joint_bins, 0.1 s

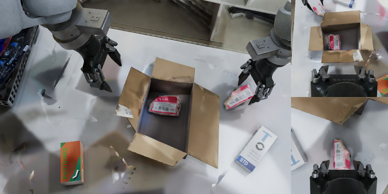R joints 24 74 -115 47 43 20 -59, 561 -211 24, -17 14 -98, 86 51 -7, 63. L joints 141 41 -88 -96 -45 27 53, 466 127 186, -1 -35 -94, -99 10 -3, 70. Camera 98 -18 990, 38 8 -92, 19 -98 0

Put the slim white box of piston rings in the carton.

132 126 128 133 128 127 128 162 125 131 132 127 124 128 125 174
